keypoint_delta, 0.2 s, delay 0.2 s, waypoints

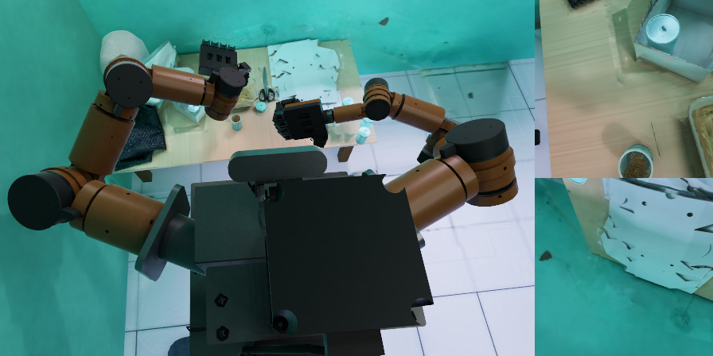R 88 1085 706, 10 57 81, 94 22 -27, 67, tips -96 -70 152, -116 -140 155, -89 -155 152, -37 -90 42, -19 -109 34. L -170 1064 848, -8 99 -9, -62 2 78, 28, tips -92 76 146, -107 126 141, -62 119 146, -37 91 42, -19 109 34. Camera 1224, -1 92 39, 100 2 0

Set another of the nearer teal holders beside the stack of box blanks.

R619464505507570444489562419t500500500i500500500r500500500l500500500 L406507520502495524503504538t499499501i500500501m500500501r500500501l500500501
